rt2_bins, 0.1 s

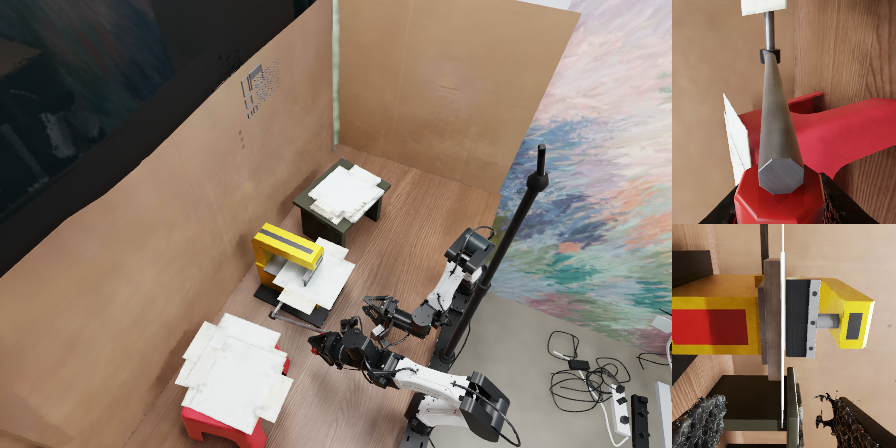R 274 30 181, 100 -2 0, 0 0 100, 54. L 357 224 208, 91 -3 -41, -41 0 -91, 29. Camera 106 617 1367, 26 -55 -79, -90 -43 0

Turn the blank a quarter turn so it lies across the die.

0 128 128 128 128 128 128 102 127 128 124 128 126 128 176
